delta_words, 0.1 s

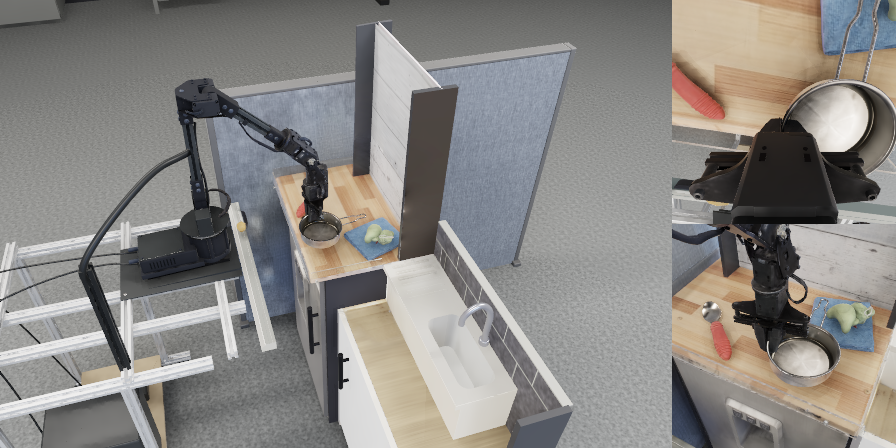R -60 821 1003, -1 100 0, 45 0 -89, 6. Camera 878, 0 65 76, 100 1 0

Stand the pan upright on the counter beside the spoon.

R right 2 up 2 tipaway 0 close 6
